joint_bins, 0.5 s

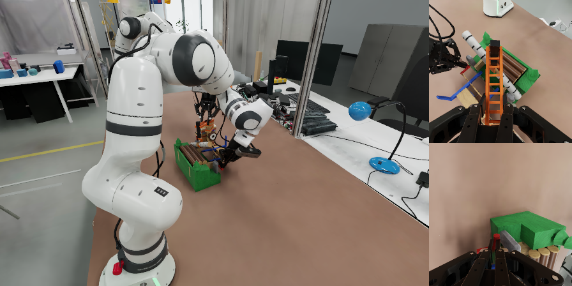R joints 43 19 -14 -122 31 119 95, 377 -206 94, -43 20 -88, -90 -12 42, 7. L joints -26 18 -22 -109 -32 126 101, 358 -4 225, -35 -43 -83, -78 62 0, 31. Camera 53 -936 716, 30 79 -53, 93 -36 0

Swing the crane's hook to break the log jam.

128 128 128 128 128 128 128 19 128 128 128 128 128 128 128 0
